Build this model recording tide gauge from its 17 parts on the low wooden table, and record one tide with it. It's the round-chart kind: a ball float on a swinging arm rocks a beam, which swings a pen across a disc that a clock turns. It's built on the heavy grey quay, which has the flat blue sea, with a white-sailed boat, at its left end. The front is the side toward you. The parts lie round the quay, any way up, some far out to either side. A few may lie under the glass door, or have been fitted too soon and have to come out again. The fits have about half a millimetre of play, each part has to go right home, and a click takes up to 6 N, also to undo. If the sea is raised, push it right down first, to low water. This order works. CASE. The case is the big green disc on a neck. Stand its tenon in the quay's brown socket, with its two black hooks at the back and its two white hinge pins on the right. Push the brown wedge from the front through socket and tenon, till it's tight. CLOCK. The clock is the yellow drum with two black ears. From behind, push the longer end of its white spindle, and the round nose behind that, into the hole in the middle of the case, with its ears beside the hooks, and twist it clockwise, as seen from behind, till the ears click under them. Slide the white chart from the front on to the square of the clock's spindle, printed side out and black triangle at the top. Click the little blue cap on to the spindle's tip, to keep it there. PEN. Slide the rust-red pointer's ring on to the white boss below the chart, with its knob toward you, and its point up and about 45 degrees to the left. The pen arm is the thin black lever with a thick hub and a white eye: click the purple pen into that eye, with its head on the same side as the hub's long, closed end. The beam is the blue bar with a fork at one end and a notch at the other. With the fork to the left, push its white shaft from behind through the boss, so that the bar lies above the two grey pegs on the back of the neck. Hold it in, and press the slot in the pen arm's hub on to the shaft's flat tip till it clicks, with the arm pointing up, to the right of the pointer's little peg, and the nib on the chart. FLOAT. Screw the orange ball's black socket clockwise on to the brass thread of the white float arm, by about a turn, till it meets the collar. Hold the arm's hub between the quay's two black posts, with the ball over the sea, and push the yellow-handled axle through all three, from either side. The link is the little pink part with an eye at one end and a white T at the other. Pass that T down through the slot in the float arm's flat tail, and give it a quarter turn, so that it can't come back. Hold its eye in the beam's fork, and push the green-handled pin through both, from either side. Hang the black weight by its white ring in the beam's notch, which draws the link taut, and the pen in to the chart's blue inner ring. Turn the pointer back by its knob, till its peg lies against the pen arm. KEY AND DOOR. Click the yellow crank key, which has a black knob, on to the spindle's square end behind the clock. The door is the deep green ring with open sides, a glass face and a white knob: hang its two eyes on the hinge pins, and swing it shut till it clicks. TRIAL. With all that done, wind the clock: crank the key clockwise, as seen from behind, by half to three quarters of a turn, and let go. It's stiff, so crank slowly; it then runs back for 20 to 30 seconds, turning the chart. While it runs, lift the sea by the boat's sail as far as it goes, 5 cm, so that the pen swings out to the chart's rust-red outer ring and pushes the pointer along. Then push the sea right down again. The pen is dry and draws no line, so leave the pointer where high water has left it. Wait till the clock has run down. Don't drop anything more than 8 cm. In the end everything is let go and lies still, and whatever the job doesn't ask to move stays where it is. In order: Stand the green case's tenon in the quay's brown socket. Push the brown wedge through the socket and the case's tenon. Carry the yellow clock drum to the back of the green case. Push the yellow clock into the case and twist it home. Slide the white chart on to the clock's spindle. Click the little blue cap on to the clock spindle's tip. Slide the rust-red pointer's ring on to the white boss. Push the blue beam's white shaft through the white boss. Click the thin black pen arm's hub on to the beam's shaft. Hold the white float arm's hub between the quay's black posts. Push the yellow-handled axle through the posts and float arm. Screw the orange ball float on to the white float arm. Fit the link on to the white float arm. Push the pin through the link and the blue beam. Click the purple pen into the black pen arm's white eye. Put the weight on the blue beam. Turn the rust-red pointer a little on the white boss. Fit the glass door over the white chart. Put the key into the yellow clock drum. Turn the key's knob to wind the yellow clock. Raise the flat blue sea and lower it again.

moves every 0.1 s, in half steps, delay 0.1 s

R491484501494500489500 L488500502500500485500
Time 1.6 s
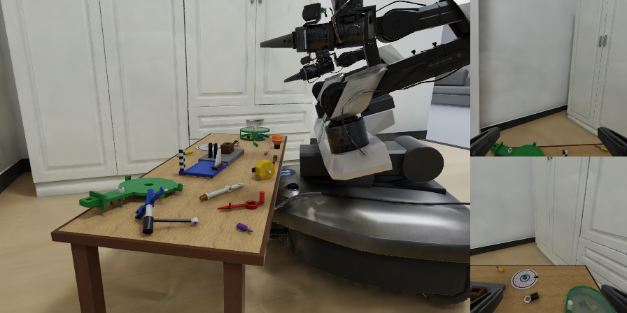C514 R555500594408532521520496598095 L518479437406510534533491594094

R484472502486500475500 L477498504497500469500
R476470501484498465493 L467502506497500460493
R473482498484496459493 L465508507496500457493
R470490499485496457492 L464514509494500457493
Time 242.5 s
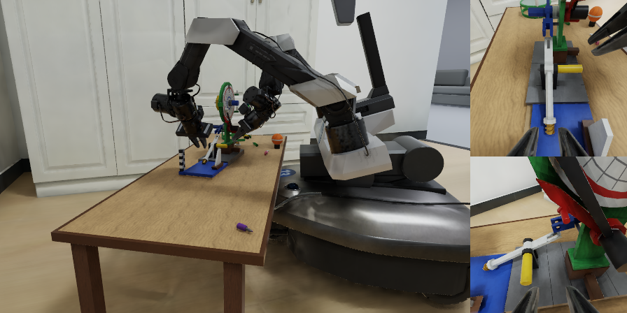C514 R500551521434570529541501591029 L473552497519579558595500469021

R528496526497510497500
R530496527497510497506
R529496529497510497500
R530496527497510497506
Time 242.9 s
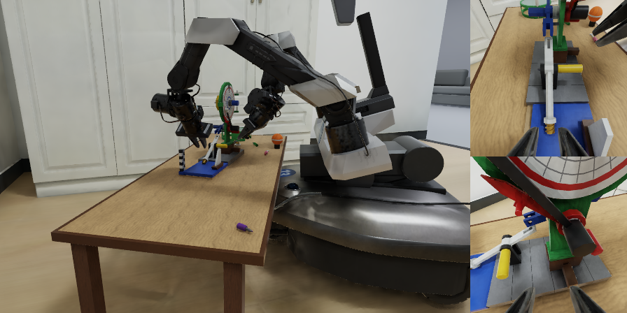C514 R506551526438572532548502588036 L473552497519579558595500469021

R530498527497512497500
R530498527497510497506
R528498526498510495500
R530498527498512495506
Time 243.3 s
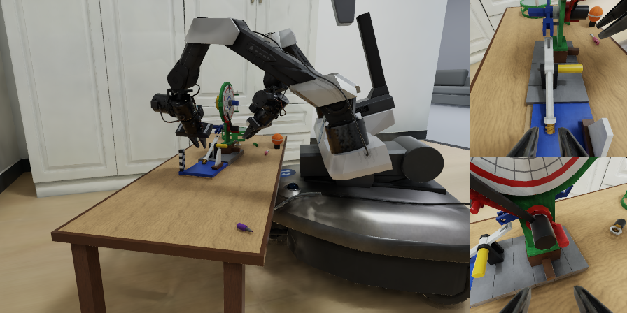C514 R512551532443574536555503583043 L473552497519579558595500469021

R528498526497512497500
R530498527497510497506
R530498527497510497500
R529498529497510497506
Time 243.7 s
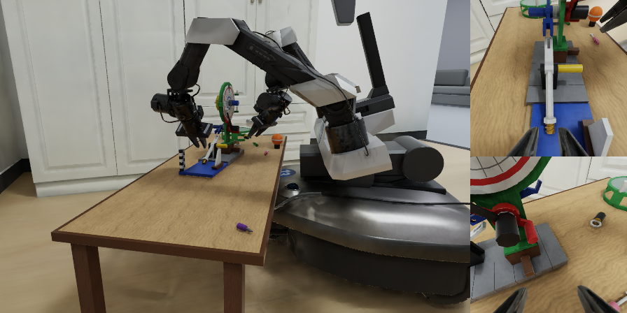C514 R517551537448576539563503578050 L473552497519579558595500469021

R529498529497510497500
R531498530498512495506
R530498527498512495500
R530498527497510497505
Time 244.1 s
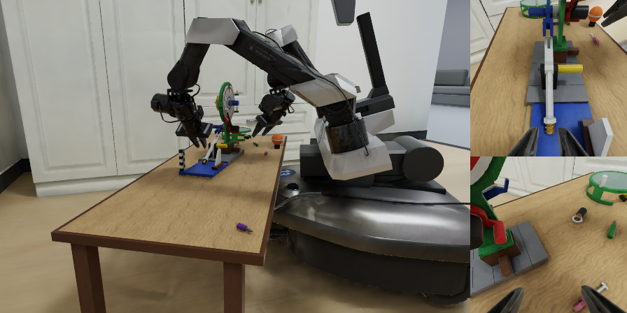C514 R523552542453578541569503572058 L473552497519579558595500469021

R529500529497510497500
R529500529497512497500
R527498528495512496500
R529498531497512497500
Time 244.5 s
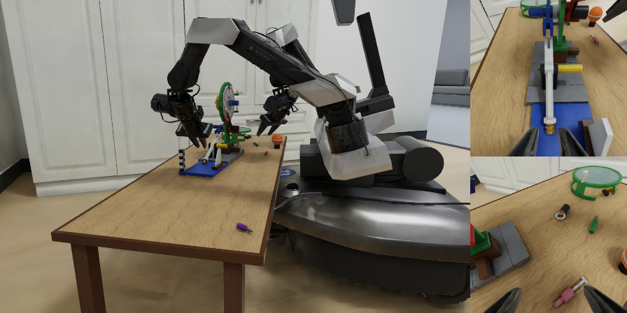C514 R529552547458580543574503567061 L473552497519579558595500469021

R529498531497512497500
R530500532497512497500
R530500533497514497500
R529500531497514497500
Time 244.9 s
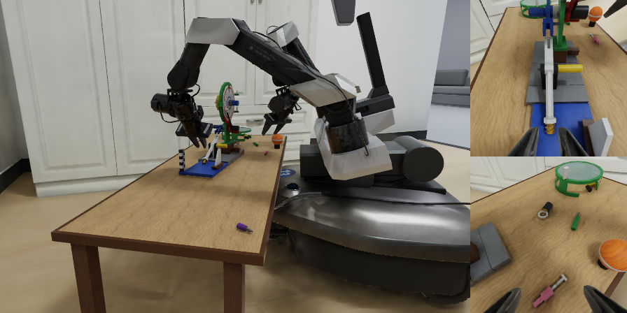C514 R535552553463582544580503560061 L473552497519579558595500469021

R527498528497512497500
R527498528497512497500
R529500529495512496500
R529500529495514496500
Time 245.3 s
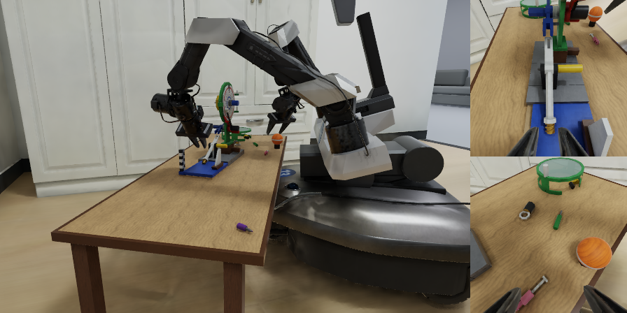C514 R541552558469584546585502553061 L473552497519579558595500469021

R529498531496514499500
R526498527496512499500
R523500524497510497500
R517500517498508499500
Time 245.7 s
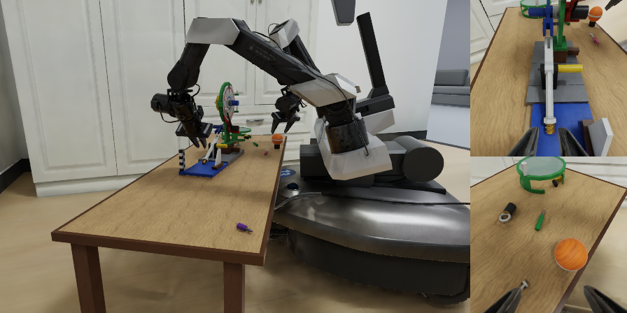C514 R546552563475585546589501546061 L473552497519579558595500469021

R509500510
R507500509498504499500
R509500510496506499500
R512500513498506499500
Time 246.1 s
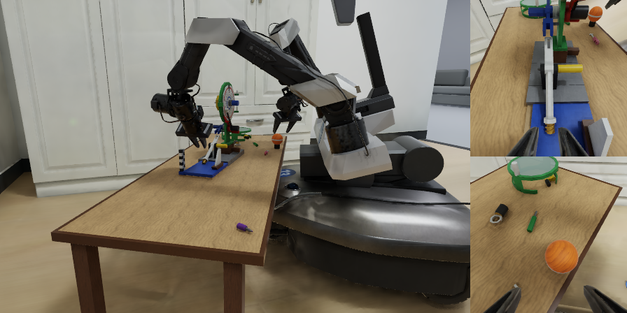C514 R549553566477586546590501544061 L473552497519579558595500469021

R512500513498506499500
R511500511498506499500
R508500507
R503500503
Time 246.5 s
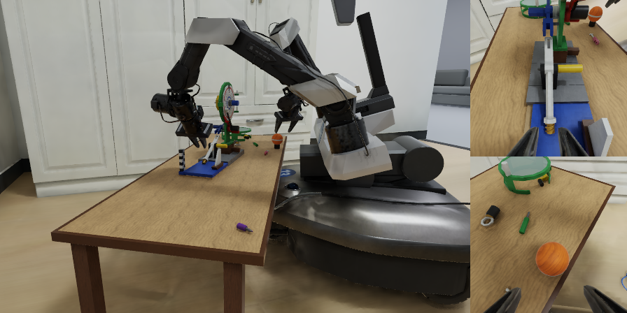C514 R551553568479586546591500541061 L473552497519579558595500469021

hold
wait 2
R493518519
R487530533
R489534545503502497500
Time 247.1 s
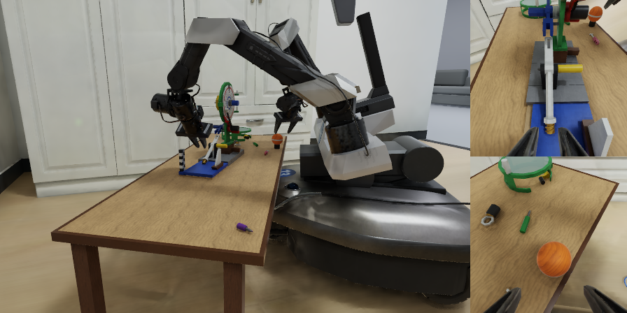C514 R550554569478587544591502542061 L473552497519579558595500469021

R496524537505504498500
R498522532503504497500
R497522525
R497520523
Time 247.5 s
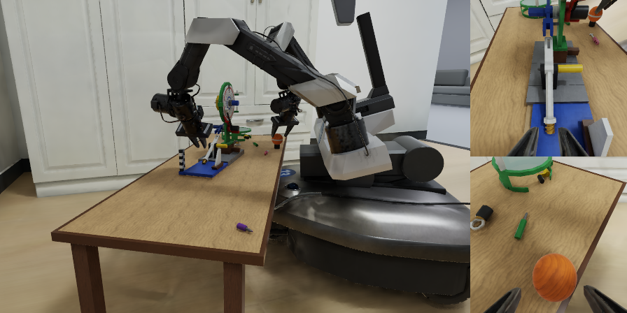C514 R548559574478587545591501542061 L473552497519579558595500469021

R501518520
R502516516
R501514513
R500516511
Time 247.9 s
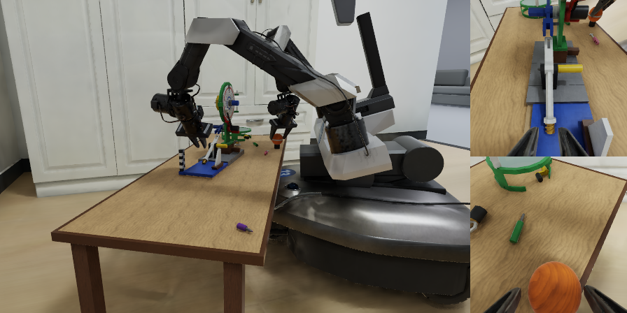C514 R547562577479587545591501541061 L473552497519579558595500469021

R500516511
R503514510
R503508508501502498460
R503504503501500498460
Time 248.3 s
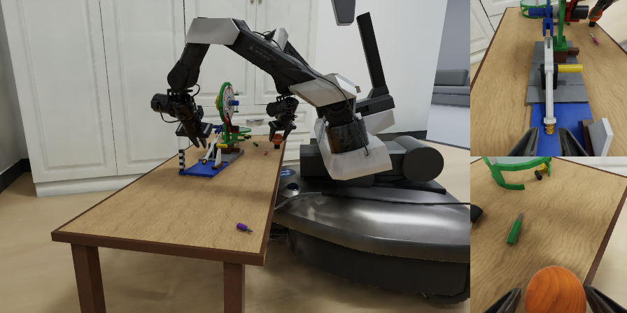C514 R546564578479587545591501541055 L473552497519579558595500469021

R501502503501500498460
R501502503501500498460
R501502503500500500460
hold
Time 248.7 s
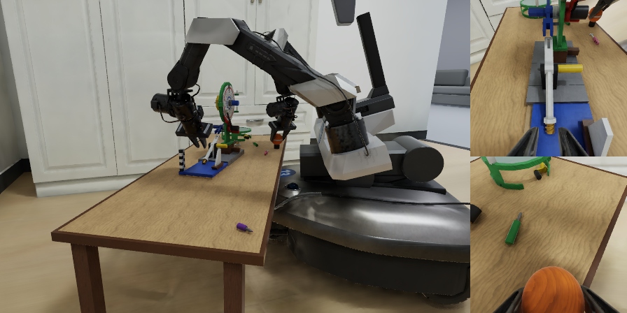C514 R546564578479587545591501541050 L473552497519579558595500469021

hold
hold
hold
R493478491500496500490
R482456480502492501490
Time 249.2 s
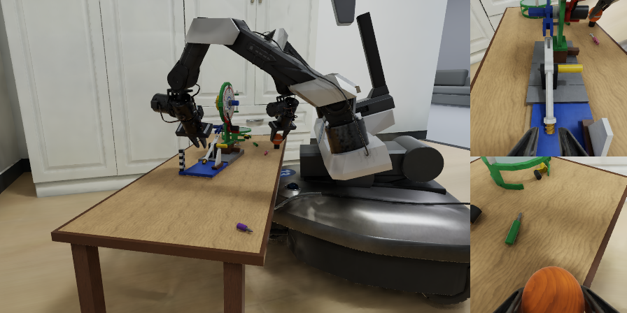C514 R547564579480587546591500541050 L473552497519579558595500469021

R459454458499482504490
R439460437494474509490
R449472443495478507490
R455480441497476503490
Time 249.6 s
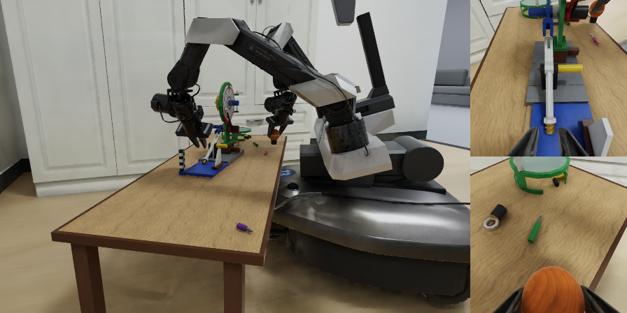C514 R541558572476586544586498551050 L473552497519579558595500469021

R454484437497470501490
R457486435497472503490
R464490434499472504490
R466494428499470502490
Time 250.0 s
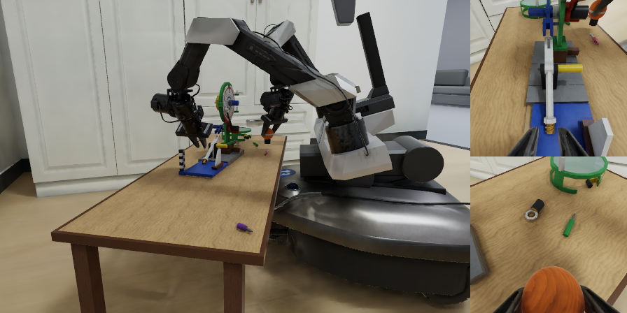C514 R533555562468587538576499565050 L473552497519579558595500469021

R474498436499474502490
R480502432499472502490
R482504426499468502490
R483504429497474501490
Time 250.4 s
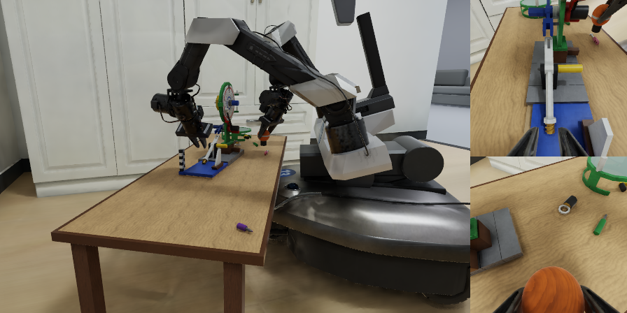C514 R528555550461587531562499579050 L473552497519579558595500469021

R488510437497478501490
R494514446499480502490
R497516454500482500490
R499510465498486499490
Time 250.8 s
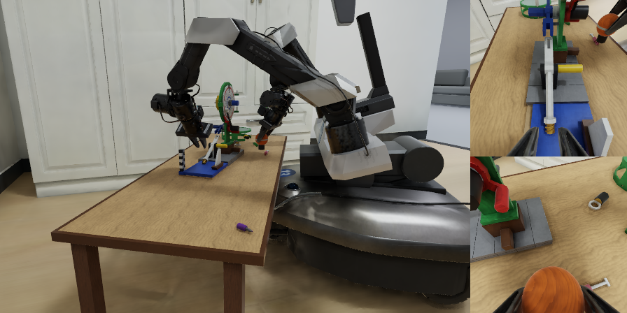C514 R525557540457587525550500587050 L473552497519579558595500469021

R498514478497492501490
R500516485
R500518489
R501516492501496498490
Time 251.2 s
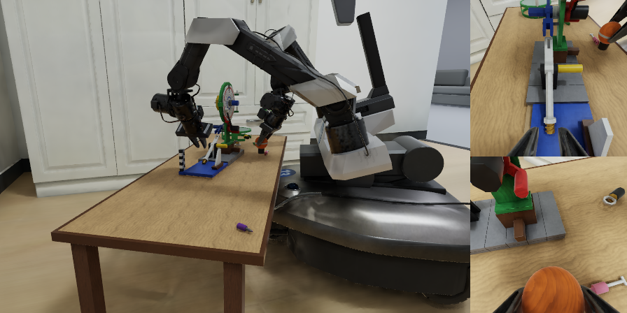C514 R525560536456587522546501589050 L473552497519579559595500469021

R500516494
R500514496
R498514499
R500512500
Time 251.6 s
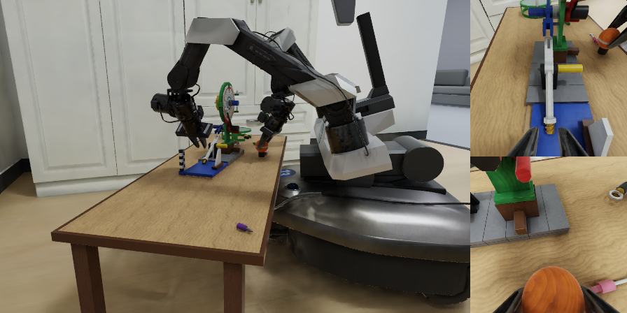C514 R525563535456587522544500590050 L473552497519579559595500469021

R500506500
hold
hold
hold
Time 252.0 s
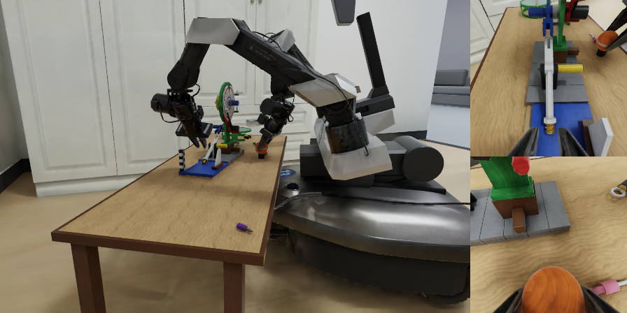C514 R525564535456587522545500590050 L473552497519579559595500469021

hold
R501498498499500502514
R501498498499500502509
R500500500500500500507
hold
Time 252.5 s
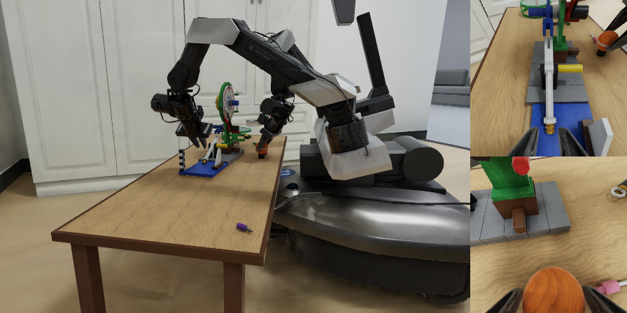C514 R525564535455587521545501589059 L473552497519579559595500469021

hold
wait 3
R511476494 L527488496493498501510
R521452485499500502500 L555476492485498505510
R514452480 L550470498490500504506
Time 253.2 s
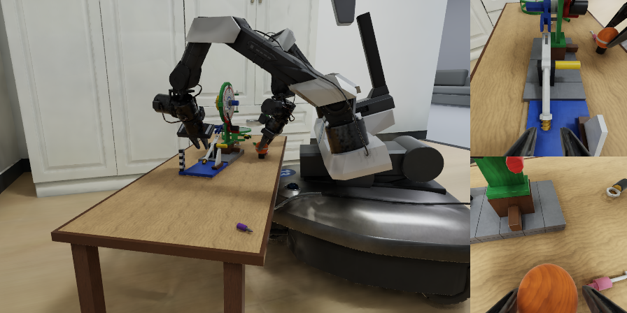C514 R527563536457587523545498589058 L476553495519581555595498470027

R511456477496496505500 L547464517493500508511
R516458481 L555472518486498509510
R517462483499496502500 L565474520485500505506
R516466481497492501500 L563474532487500506511
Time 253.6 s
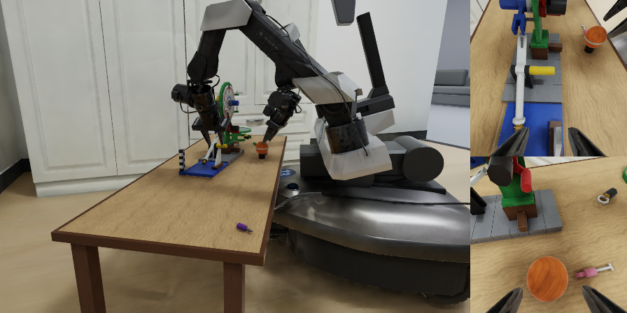C514 R530555534456587523544499590058 L486549495515587546596498472039

R517470483497492501500 L563478536484500509511
R517474483497494501500 L569480538483502506506
R519476486498492499500 L569484543483502506511
R520476488498492499500 L570490545481500505511
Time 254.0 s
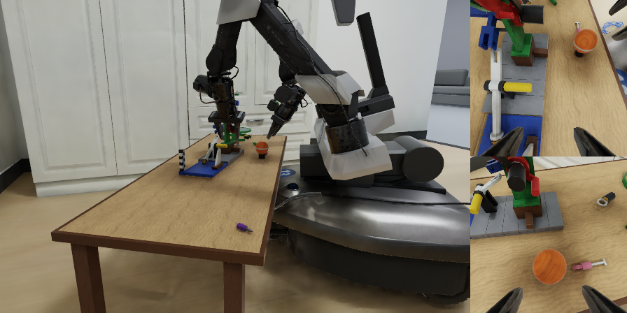C514 R534551532455587521540499592058 L497546501510593535597499476052

R520478493497492501500 L570492545483502504506
R521478496497492501500 L565494552483502504500
R523478501497494501500 L565500552481502505500
R521478502497494501500 L565504554481504503500
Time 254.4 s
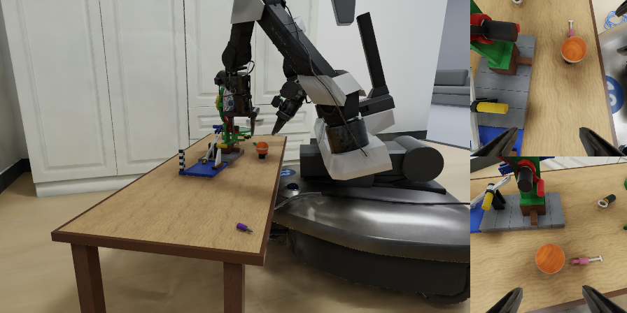C514 R538547531455587518536500593058 L508544508505597522598499479060

R523480518499498502500 L561508557481502503500
R523480533 L557512562481500503500
R524482537500502500500 L556516559481502503500
R523482550497506501500 L546524562484504502500
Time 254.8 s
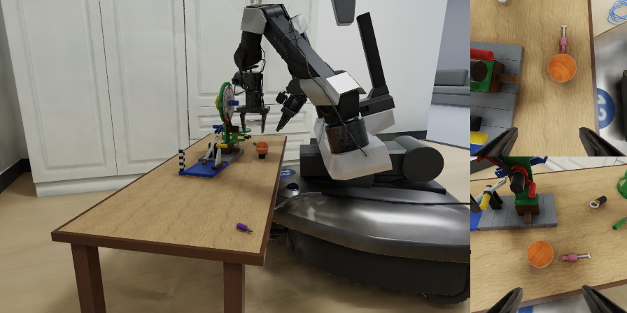C514 R542544535454587518535499594058 L518544519502599510598500481060

R523484561497508501500 L539528563484502502500
R522486563497510501500 L532530560486500503500
R511488537497508503500 L528528537488502502500
R508490529499506504500 L518522514494502500500
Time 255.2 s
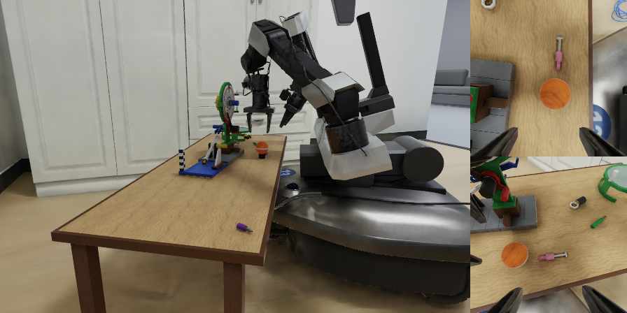C514 R547542545455587520539499592058 L523546530500600502598500481060

R510494530499506502500 L509512499
R511494532
R509494527497504501500
R506496522497504501500
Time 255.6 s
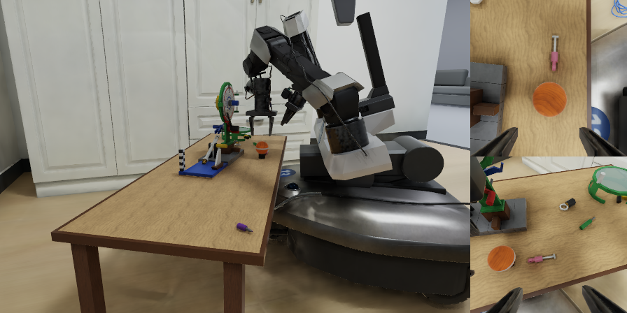C514 R549541551455587521542499591058 L525549530501600499598499480060

R505496519497504501500
R504496517
R505496515499504502500
R503498514
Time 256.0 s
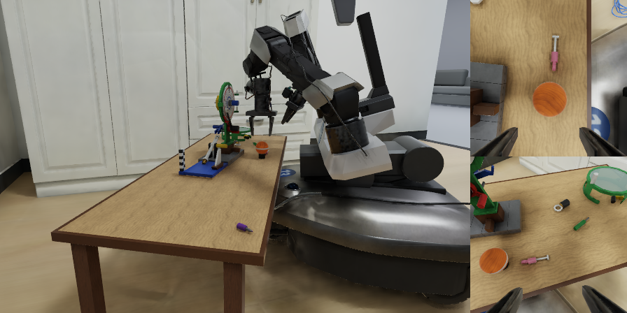C514 R550541554455587521543500590058 L525549530501600499598499481060

R504498512500504500500
R503498510
R500498504
hold
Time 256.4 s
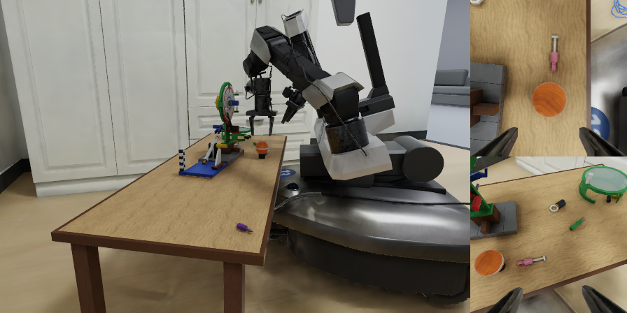C514 R551540556455587522545500589058 L525549530501600499598499481060

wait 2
L502524512500502500500
L501544520502504501500
L503556519
L504546506
